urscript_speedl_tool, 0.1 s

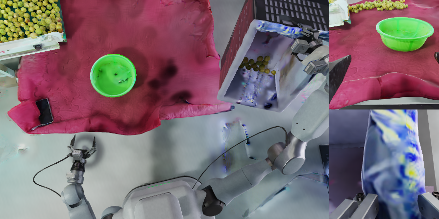R 510 885 484, -32 37 87, 9 -90 42, 13. L -399 1310 74, 7 27 96, 100 1 -7, 101. Camera 1843, 2 99 16, 100 -2 0

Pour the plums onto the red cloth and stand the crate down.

speedl(in_tool([0.251, 0.049, 0.083, 0.14, 0.30, -0.12]), a=5) # right
rq_move(255) # right
speedl(in_tool([0.000, 0.000, 0.000, 0.00, 0.00, 0.00]), a=5) # left
rq_move(0) # left
